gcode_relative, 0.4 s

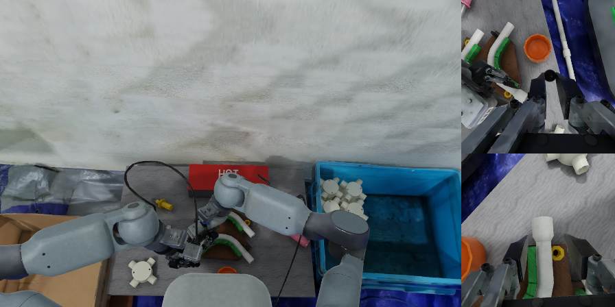R 361 84 243, -33 38 -87, 75 66 1, 44. L 264 67 405, -9 -42 -90, -97 25 -2, 13. Camera -16 -6 1555, 49 -2 -87, 0 -100 2

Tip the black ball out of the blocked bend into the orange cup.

T1 G91 G1 X-11.0 Y12.9 Z-31.2 A0.0 B0.0 C0.0 S39.5
T2 G91 G1 X0.0 Y0.0 Z0.0 A0.0 B0.0 C0.0 S0.0
